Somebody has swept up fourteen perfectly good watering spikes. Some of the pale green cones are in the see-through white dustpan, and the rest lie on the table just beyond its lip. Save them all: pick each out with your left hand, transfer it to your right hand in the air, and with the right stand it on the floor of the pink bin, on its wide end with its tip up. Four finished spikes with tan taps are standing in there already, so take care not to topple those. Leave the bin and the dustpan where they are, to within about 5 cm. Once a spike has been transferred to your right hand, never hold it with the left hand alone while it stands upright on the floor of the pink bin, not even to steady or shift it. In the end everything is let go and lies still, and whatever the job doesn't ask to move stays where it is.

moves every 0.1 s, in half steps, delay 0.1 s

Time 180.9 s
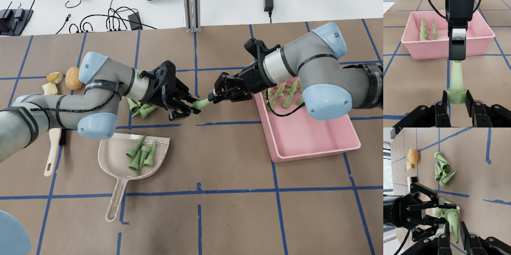C565 R509651343425566499566575501015 L500662343576565501502500400031

R500502500500500500491
R500502500500500500491 L502498501500500500514
R500500500500500500491 L502498501500500500511
R508494499 L492494501500500500511
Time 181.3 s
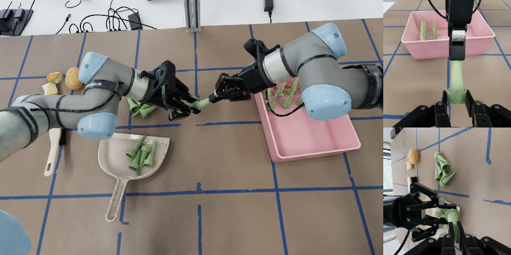C565 R509651343425566500566575501009 L500662343576565501502500400031

R518488499 L483488499500500500511
R550482503500500493491 L457486490495492504510
R582476507501500486491 L432486481488486509500
R625478514503498472491 L401500455475468519500
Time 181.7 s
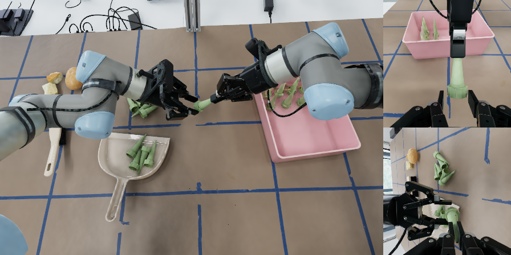C565 R513650343426567499567574501009 L497660342575566502503499400042

R659484518505498461491 L377512434464454528500
R687492521505496451491 L359530411452434537500
R705498525505494444491 L347544394445418543500
R716502526505494441491 L341554382443404545500
